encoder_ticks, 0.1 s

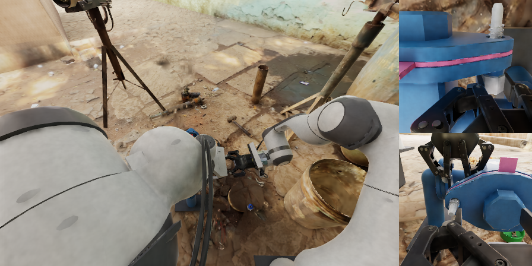R joints -19 51 11 -117 66 102 11, 448 -129 190, -11 98 -15, 99 12 4, 76. L joints -76 31 30 -134 -32 161 -114, 387 -15 174, 6 3 -100, -100 -4 -7, 29. Camera 60 -12 919, 64 1 -76, 1 -100 -1
1827,2627,2168,712,2802,3210,2178,76,1188,2403,2385,519,1689,3876,756,29

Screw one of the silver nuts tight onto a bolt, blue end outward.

1897,2405,2148,541,2749,3319,2220,76,1188,2403,2385,519,1689,3876,756,0
